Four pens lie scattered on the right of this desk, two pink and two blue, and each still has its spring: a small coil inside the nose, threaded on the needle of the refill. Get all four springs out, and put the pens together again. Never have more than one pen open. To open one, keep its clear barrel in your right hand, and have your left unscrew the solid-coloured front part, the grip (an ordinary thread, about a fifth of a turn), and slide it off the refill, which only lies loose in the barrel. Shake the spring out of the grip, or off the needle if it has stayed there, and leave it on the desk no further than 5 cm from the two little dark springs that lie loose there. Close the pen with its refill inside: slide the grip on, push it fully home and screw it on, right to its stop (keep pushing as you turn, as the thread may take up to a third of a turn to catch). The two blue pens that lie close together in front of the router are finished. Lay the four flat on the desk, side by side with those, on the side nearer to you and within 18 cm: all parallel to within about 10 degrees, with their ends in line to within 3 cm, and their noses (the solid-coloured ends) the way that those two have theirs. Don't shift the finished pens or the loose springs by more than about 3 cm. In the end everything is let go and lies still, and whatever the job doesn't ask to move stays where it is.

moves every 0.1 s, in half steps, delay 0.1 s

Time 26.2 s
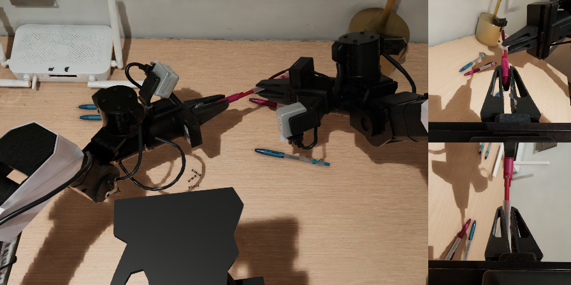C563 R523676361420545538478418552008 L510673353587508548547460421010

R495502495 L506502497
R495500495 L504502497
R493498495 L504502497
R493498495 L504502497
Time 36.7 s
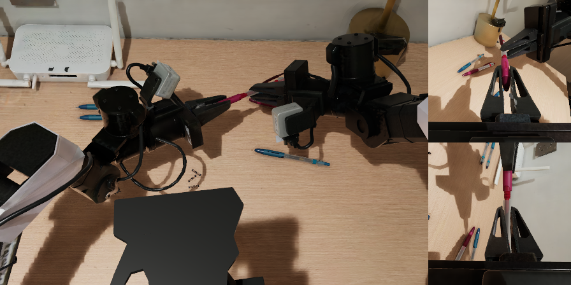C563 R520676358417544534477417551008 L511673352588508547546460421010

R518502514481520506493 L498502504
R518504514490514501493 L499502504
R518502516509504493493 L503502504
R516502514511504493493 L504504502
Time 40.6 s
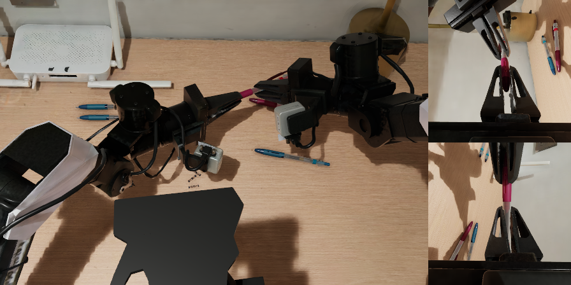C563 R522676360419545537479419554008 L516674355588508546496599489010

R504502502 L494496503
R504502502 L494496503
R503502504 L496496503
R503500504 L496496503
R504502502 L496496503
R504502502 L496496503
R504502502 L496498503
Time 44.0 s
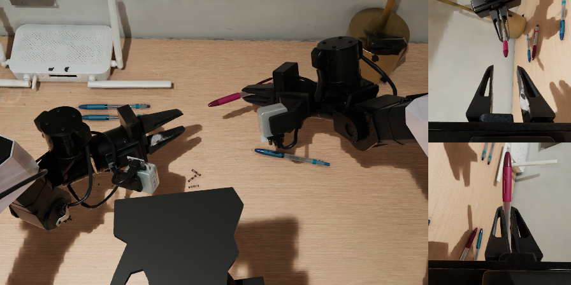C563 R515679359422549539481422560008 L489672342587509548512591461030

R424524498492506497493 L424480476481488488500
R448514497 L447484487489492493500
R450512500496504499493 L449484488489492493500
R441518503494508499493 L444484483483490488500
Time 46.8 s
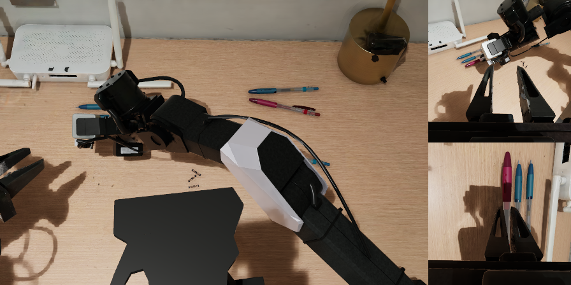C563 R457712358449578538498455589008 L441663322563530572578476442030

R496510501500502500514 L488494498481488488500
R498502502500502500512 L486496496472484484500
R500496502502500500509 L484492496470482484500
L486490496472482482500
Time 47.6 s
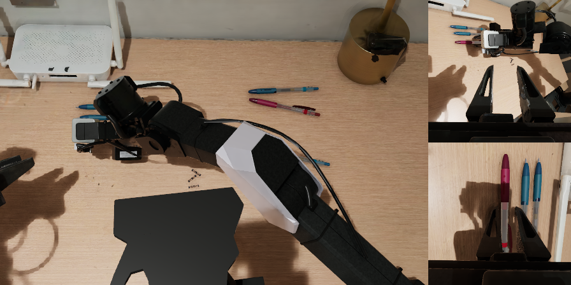C563 R456713358449577538499455589019 L438663320558544569575439475030

L488494498483488490500
L494494501496496498500
L496498499
L496500499
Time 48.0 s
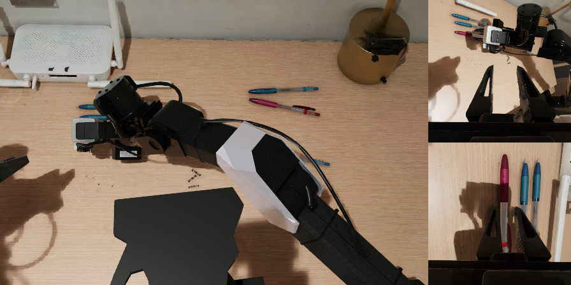C563 R456713358449577538499455589019 L436662320557546568574434483030

hold
hold
hold
R504472501500500502536
R508444499499502504536
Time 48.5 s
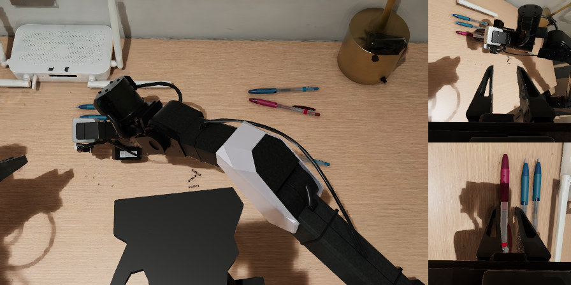C563 R457713358450577538499455589032 L436662320557546568574434483030

R531436498497504506523
R553448495493504505505
R572464491490506503500
R554482501492506501500
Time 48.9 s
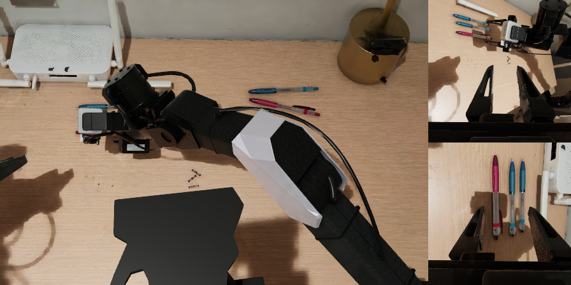C563 R464702356448577538502457590054 L436662320557546568574434483030

R555492497492504501500
R564496492490504501500
R582498490488506498500
R558490501494506501500
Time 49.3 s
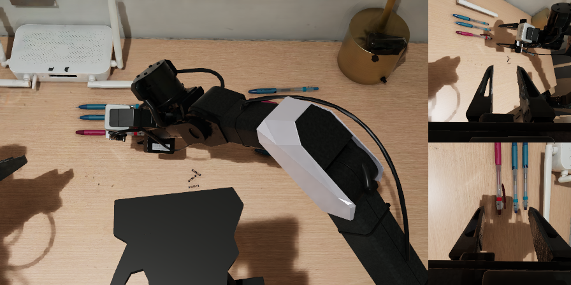C563 R476700355449579534504462593054 L436662320557546568574434483030

R557494497492504501500
R564500492490504503500
R582504492488506500500
R559500499492506501500
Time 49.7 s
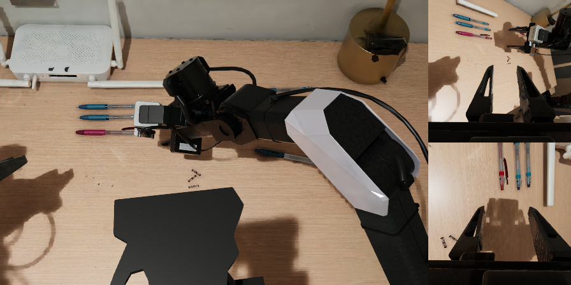C563 R487700353449581531507468595054 L436662320557546568574434483030

R557500497492504501500
R564502492492504501500
R582506492490506499500
R555500497494504501500
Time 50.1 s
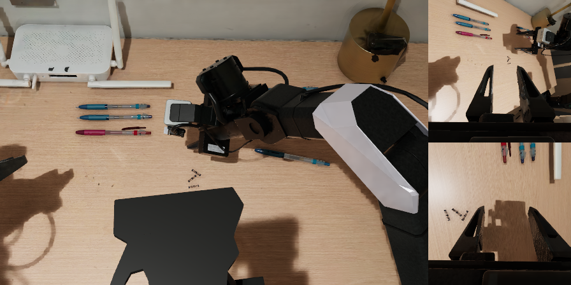C563 R499700352450582528509474596054 L436662320557546568574434483030

R553502497492504501500
R564504492490504501500
R567508494488506500500
R569504495488508500500
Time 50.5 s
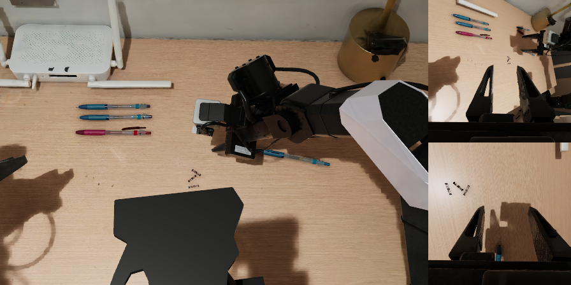C563 R508701350450583525511478597054 L436662320557546568574434483030

R569506493486508500500
R571506493484508500500
R567506494484508500500
R557506495484508500500
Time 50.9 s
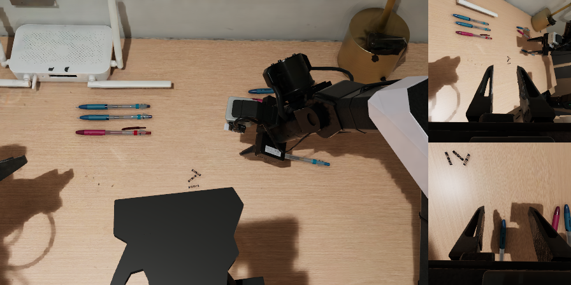C563 R522702349451585518516489598054 L436662320557546568574434483030

R551504494482508500500
R543504497486506502500
R536502501490506503500
R538502501494504501500
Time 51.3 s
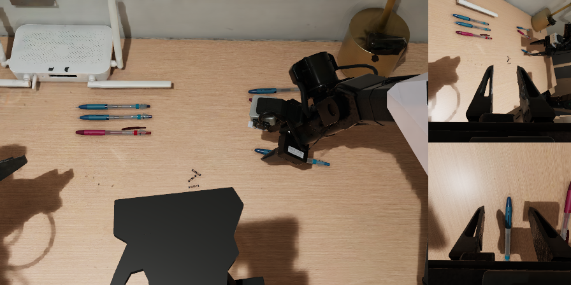C563 R531703347452587511520499598054 L436662320557546568574434483030

R539502497
R536502499
R531502498
R525502497
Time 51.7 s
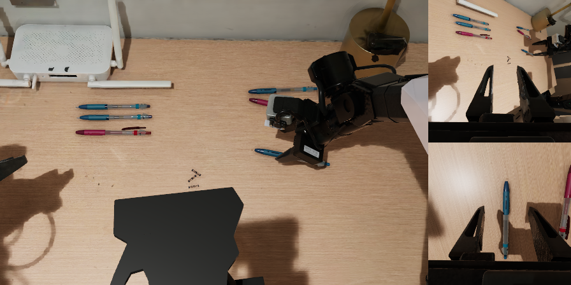C563 R537703347452587510520500598054 L436662320557546568574434483030

R521500497
R518500498
R518502500
R518502498
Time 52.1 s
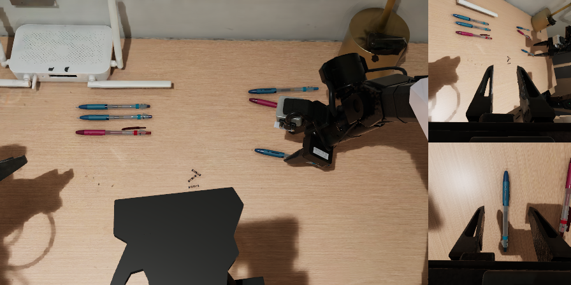C563 R540704346452587510520500598054 L436662320557546568574434483030

R516502498
R510500499
hold
hold
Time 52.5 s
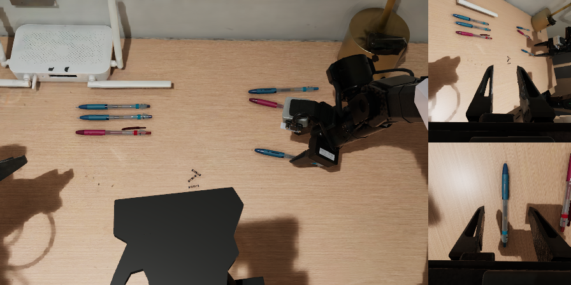C563 R542704346452587510521500598054 L436662320557546568574434483030

hold
hold
hold
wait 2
R500510500500500500470
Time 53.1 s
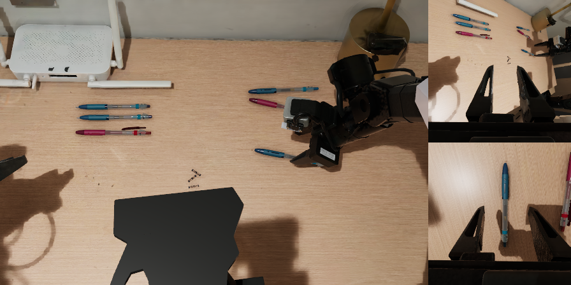C563 R542704346451587510521500598054 L436662320557546568574434483030

R500520500500500500470
R500524500500498500482
R502526498
R502524498
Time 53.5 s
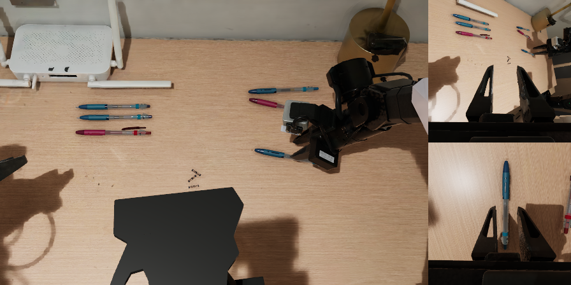C563 R543707346451587510520500598025 L436662320557546568574434483030

R502522498
R500522500
R500522500
R500522500
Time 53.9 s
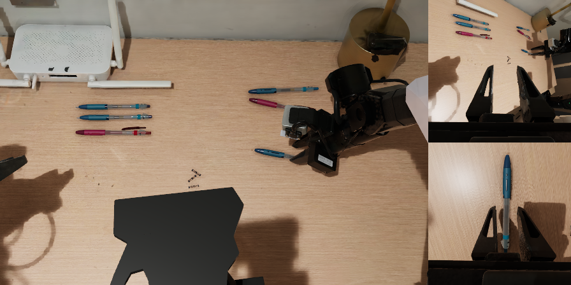C563 R543710346451587510520500598025 L436662320557546568574434483030

R500520498
R500518500
R500518500
R502516500
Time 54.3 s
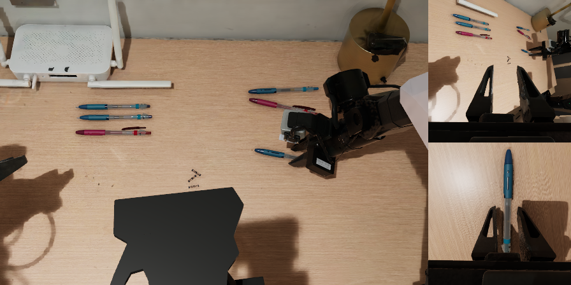C563 R543714346451587510520500598025 L436662320557546568574434483030

R502512500500500500475
R500506500500500500475
R500504498498500500488
R500504498498500498493
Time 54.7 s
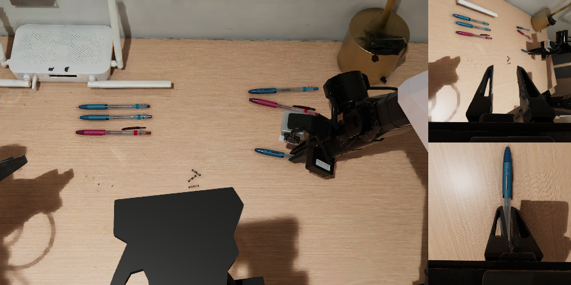C563 R543715346451586511520499598008 L436662320557546568574434483030

R500504498498500498493
R500504498498500500493
R498504498
R500504498
R500504500
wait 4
R498480500506496501493 L527504511502504498500
R498456500510494501493 L554510523505508495500
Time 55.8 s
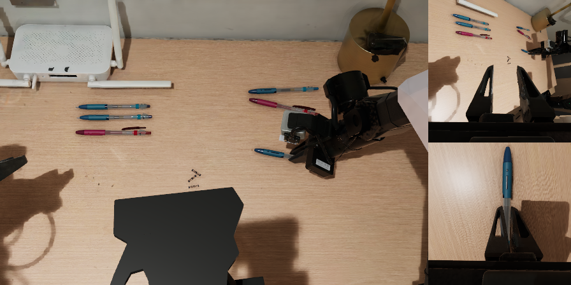C563 R543715346451586510519500598008 L437661321556545569574434483030

R489442507516490504493 L575516528505512493500
R477436521525488507493 L584526525501512492500
R473440525528486505493 L586526525501512494500
R480456518520490504493 L565522514499512496500
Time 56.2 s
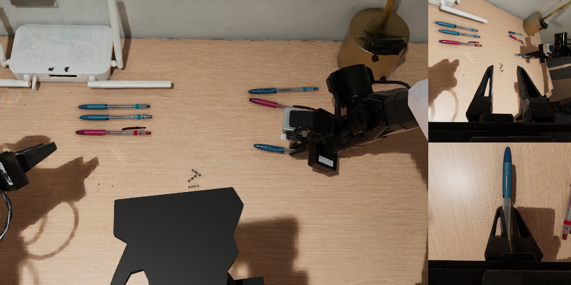C563 R541707347449585514512491599008 L449663327561539569570432477030

R473460523519490506493 L565522514499512496500
R464462530523488507493 L568520523501508496500
R453460534525486507493 L579524526501510494500
R467468524520490504493 L561522516499510496500
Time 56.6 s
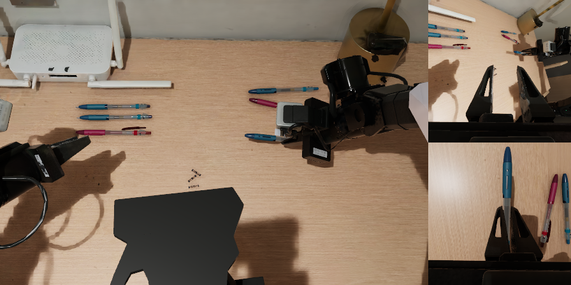C563 R535702351445581520506480598008 L460665331565536567566430473030

R468466526520490504493 L561522516498510498500
R464462528523488507493 L568520523501508496500
R455454535527486507493 L579518528505508495500
R469466522520492504493 L559524515500508498500
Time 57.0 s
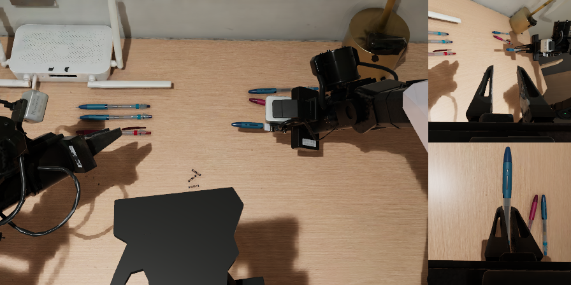C563 R529697355441577525499468595008 L471667336569532565563429468030

R473458519521490507493 L561524516499510496500
R475446519525486507493 L566520522501508494500
R477446519525486507493 L564518522503508494500
R480440516529484510493 L566526520502510496500
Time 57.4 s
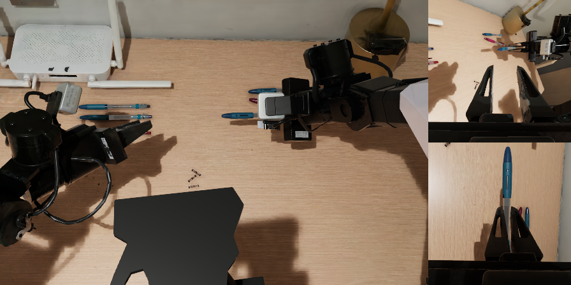C563 R525692358437572530493457590008 L481669340573529562559428464030

R485440510533482510493 L571524525503510494500
R491444507537480511493 L569522525505512493500
R498452504537480511493 L564526522503512492500
R502462502535482508493 L556524519503512492500
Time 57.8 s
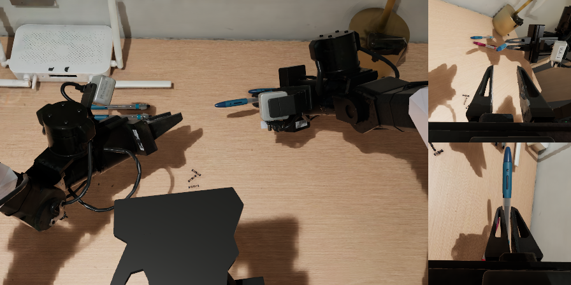C563 R522683360428560534484437576008 L492671345578522559553427457030

R504466502535482508493 L552522517505512493500
R502464500535482510493 L545518514505512493500
R504464502535482510493 L539518513503512492500
R504474501522490505493 L533514512503510492500
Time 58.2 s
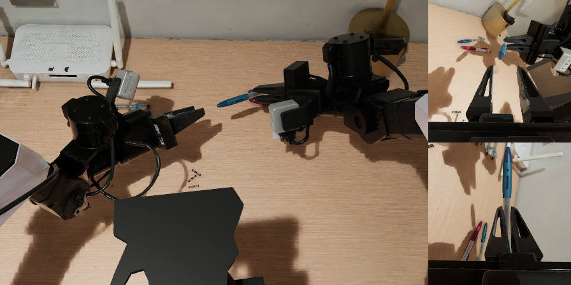C563 R522679360420548536479421558008 L500672348583515553545426450030

R504484502510498503493 L529514510505510493500
R502486502 L525512507505510493500
R502486500 L523512509505510493500
R502486500 L525512509502506496500
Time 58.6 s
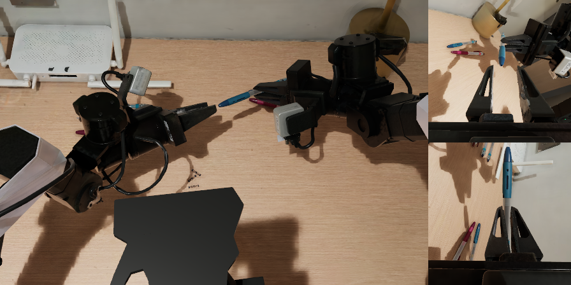C563 R522678360419546536479420556008 L505673350587509548538426444030

R502486500 L523512511
R500488502 L523510507
R500494502 L521508507
L520508504
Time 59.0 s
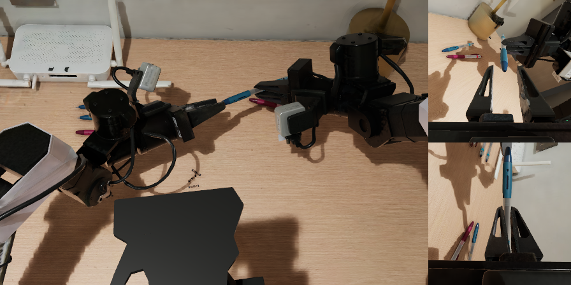C563 R522677360419545537480419555008 L508673352588508547537427443030

L518506504
L517506506
L514506504
L510506501
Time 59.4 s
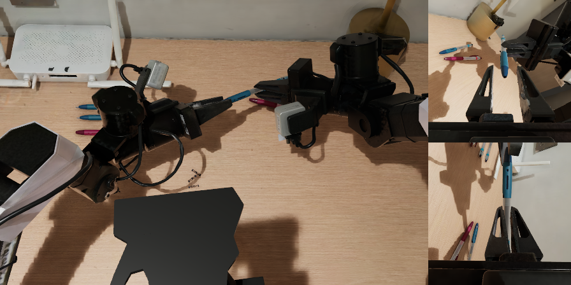C563 R522677360419545537480419555008 L511673353588507547537427443030

L506506499
L504504499
L502504498
L502504498
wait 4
L507500505500500500493
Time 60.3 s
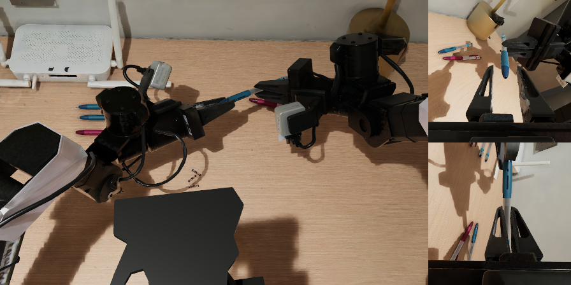C563 R522677360419545537480419555008 L511674353588508547537426443030

L515502510500500500493
L519502510500500500491
L519504508500500500494
L511504505500500500479
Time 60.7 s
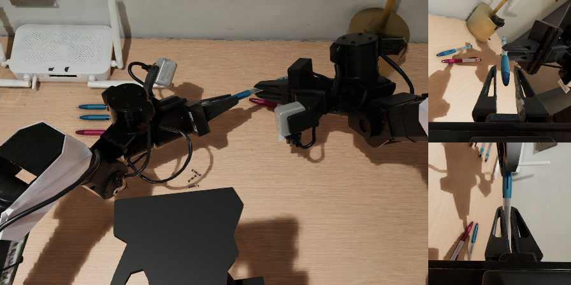C563 R522677360419545537480419555008 L514674355588508548537426443019

L506504501500500500481
L502502500498500500491
L500502500498500500491
L500502500500502500491
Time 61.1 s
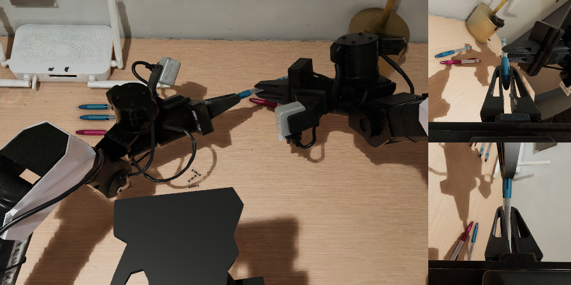C563 R523677360419545537480419555008 L514674355588507548537426444011

L500502500473498487491
L500504500449496473491
L500502500424494460491
L500502500407492452491
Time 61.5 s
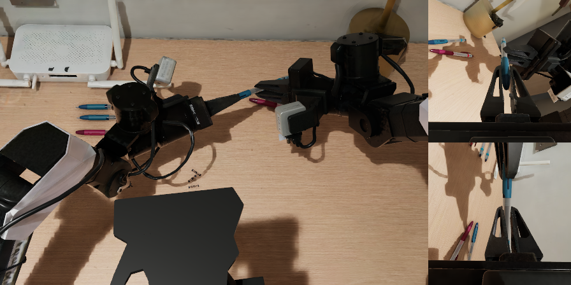C563 R523677360419545537480419555008 L514674355588508548522406474011

L500502500404492450491
L500502498404492448491
L500500498404490448491
L500500498404492448491
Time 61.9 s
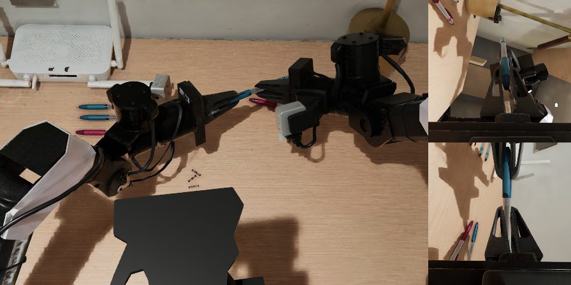C563 R523677360419545538480419555008 L515675355587508548483412545011

L496500498445496471491
L492498497489500495491
L485496494
L481494492
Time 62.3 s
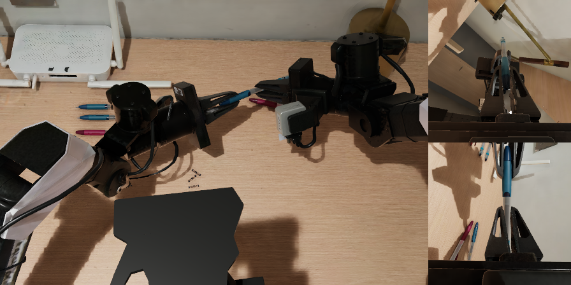C563 R522677360419545537480419555008 L514675355587508548472428564011

L473494487
R504500502 L470494484
R504500502 L466494484
L466492486
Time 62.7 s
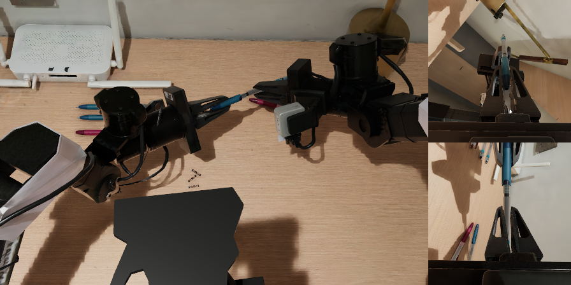C563 R522677359418545536480419555008 L509674352588508548472428564011

L464492485
L466492486
L469492488
L475492491
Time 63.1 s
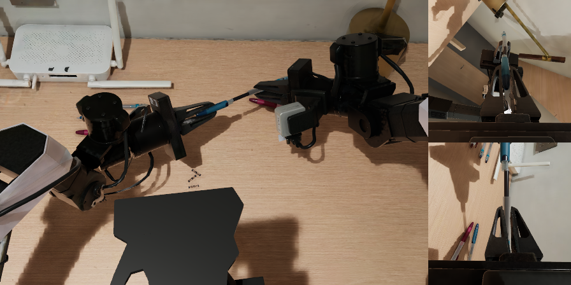C563 R522677360419545537480419555008 L504674349588509547473428564011

L479492493
L481492492
L483494492
L483492494
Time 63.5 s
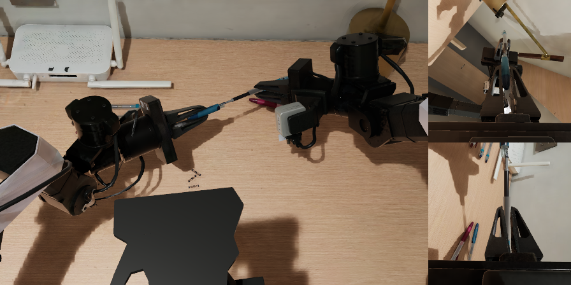C563 R522677360419545537480419555008 L501674348588509547473429564011

L483494494
L488492498
L492492501
L496492501
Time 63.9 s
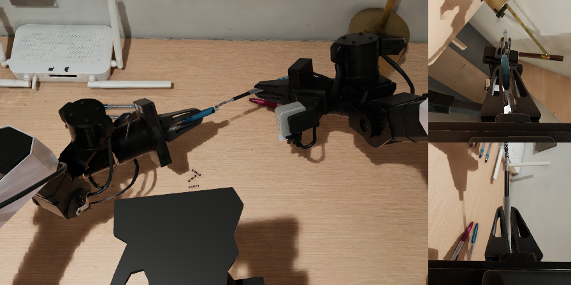C563 R522677360419545537480419555008 L499674347588510547473429565011

L496492501
L496492501
L496492501
L498492502
L498496500
hold
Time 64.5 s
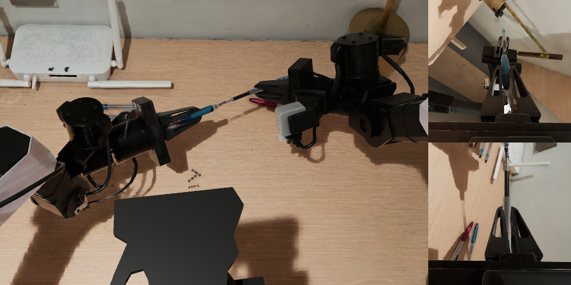C563 R522677360419545537480419555008 L499673347588509547473428564011

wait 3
R497528496500500498493 L493500495513502506491
R495556491 L485500490527502513491
R481574475499500494493 L481500490528502516491
R469574462499500492493 L481496490526502515491
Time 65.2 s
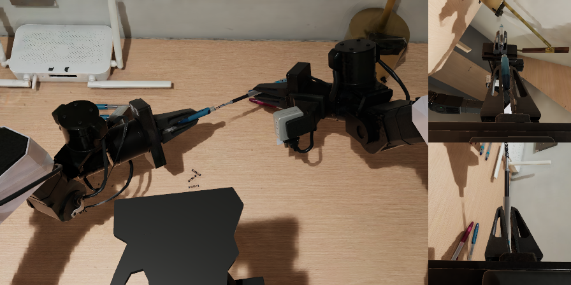C563 R522684359420546539479418553008 L497674345588509547480418553011

R463554461501498494493 L485494494521502511491
R463546459501498492493 L483494494525502511491
R463544461503498490493 L481496492530502516491
R472530468501496494493 L485500494519500510491
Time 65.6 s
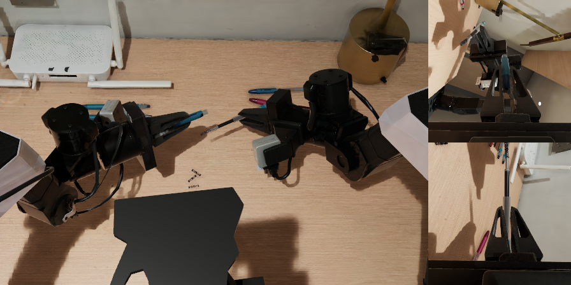C563 R515693353422549540474418550008 L494673344588509547490407536011

R477526473501498494493 L485496494519502510491
R479526477505500491493 L483498492527502513491
R478518479503498492493 L485498494517500510491
R482520480501498490493 L492500497532502518491
